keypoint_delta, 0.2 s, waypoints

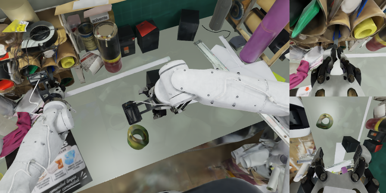R 18 702 295, -29 95 15, -39 -25 89, 99. L -393 796 440, -35 36 86, 93 0 38, 0. Camera 990, 0 91 42, 100 0 0

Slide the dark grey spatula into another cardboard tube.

R500500500502501496498499504 L492501520499500500499500500
